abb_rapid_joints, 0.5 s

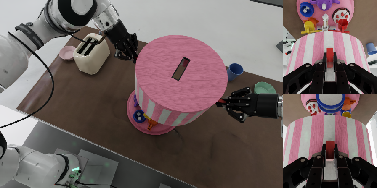R joints 5 -22 -3 -128 51 108 84, 459 -196 332, 8 75 -66, -99 12 1, 16. L joints -2 -4 -11 -100 -36 96 -87, 519 165 349, -7 -57 -82, 99 -14 1, 16. Camera 151 -4 859, 40 16 -90, 36 -93 -1
T_ROB_R: MoveAbsJ [5.5,-21.9,-3.1,-128.3,51.2,107.8,84.3], vmax, fine, tool0;
T_ROB_R: g_MoveTo 15.6;
T_ROB_L: MoveAbsJ [-1.8,-3.8,-11.2,-99.6,-36.1,96.5,-87.3], vmax, fine, tool0;
T_ROB_L: g_MoveTo 15.5;

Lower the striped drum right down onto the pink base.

T_ROB_R: MoveAbsJ [8.9,-21.1,2.1,-130.8,56.6,116.5,85.6], vmax, fine, tool0;
T_ROB_R: g_MoveTo 0.2;
T_ROB_L: MoveAbsJ [1.5,-7.8,-7.4,-107.4,-36.3,95.3,-80.2], vmax, fine, tool0;
T_ROB_L: g_MoveTo 0.0;
